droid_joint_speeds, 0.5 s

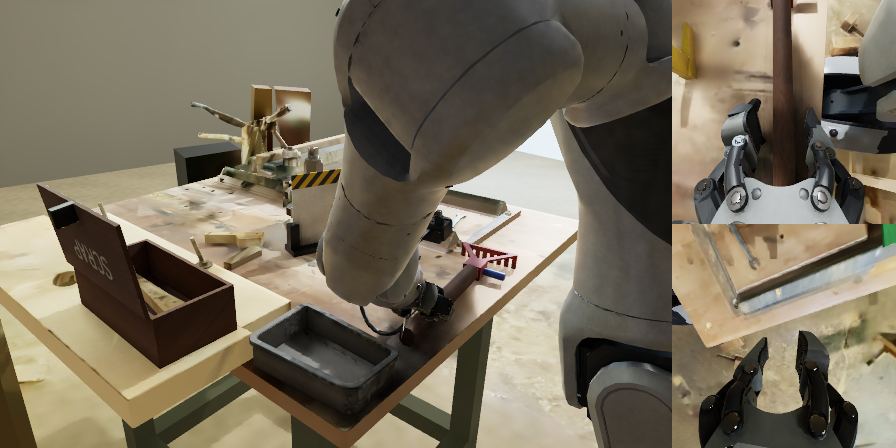R joints -115 62 73 -81 -23 -57 -31, 439 -394 199, 12 40 -91, 96 -28 0, 33. L joints 21 2 22 -123 63 -27 13, 197 205 26, 11 -77 -63, -99 -14 0, 47. Camera -155 789 427, 64 -67 -37, -73 -69 0

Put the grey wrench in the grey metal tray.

[0.00, 0.00, 0.00, 0.00, 0.00, 0.00, 0.00, 0.72, -0.18, 0.06, -0.22, -0.31, -0.46, -0.16, -0.48, 0.70]
